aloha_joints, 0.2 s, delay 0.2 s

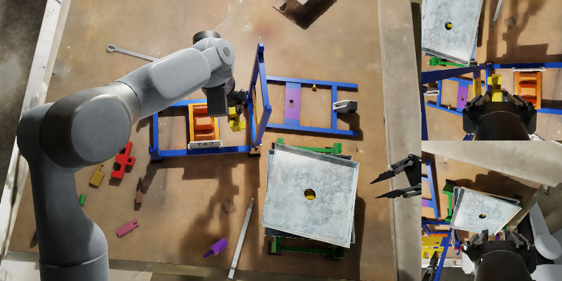R joints 40 19 -93 83 -134 -15 85, 385 -319 217, -22 61 -76, -96 -28 5, 33. L joints -47 -80 119 -73 -17 -37 30, 570 28 161, 3 -23 -97, -12 96 -24, 22. Camera 156 56 1149, 32 3 -95, 8 -100 0
[-0.826, -1.404, 2.085, -1.267, -0.293, -0.639, 0.524, 0.22, 0.707, 0.335, -1.619, 1.456, -2.338, -0.261, 1.477, 0.32]

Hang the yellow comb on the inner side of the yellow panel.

[-0.772, -1.418, 2.017, -1.170, -0.324, -0.659, 0.604, 0.00, 0.729, 0.340, -1.651, 1.455, -2.329, -0.268, 1.470, 0.32]
